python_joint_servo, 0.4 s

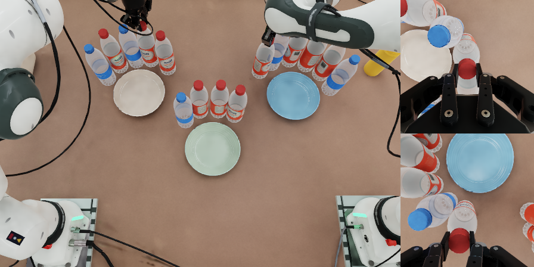R joints 30 21 3 -97 -4 119 153, 561 -183 221, 1 -3 -100, -87 49 -3, 32. L joints -26 27 3 -88 0 116 -80, 629 242 225, 2 2 -100, 83 -56 0, 31. Camera -32 37 1048, 31 1 -95, -1 -100 -2
right.servo_j([0.523, 0.362, 0.050, -1.700, -0.065, 2.072, 2.668])
right.gripper.move(0.032)
left.servo_j([-0.453, 0.478, 0.047, -1.538, 0.002, 2.021, -1.402])
left.gripper.move(0.031)

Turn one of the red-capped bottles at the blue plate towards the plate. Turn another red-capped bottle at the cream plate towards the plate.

right.servo_j([0.520, 0.357, 0.047, -1.684, -0.022, 2.053, 2.655])
right.gripper.move(0.000)
left.servo_j([-0.457, 0.480, 0.054, -1.525, -0.032, 1.999, -1.411])
left.gripper.move(0.000)
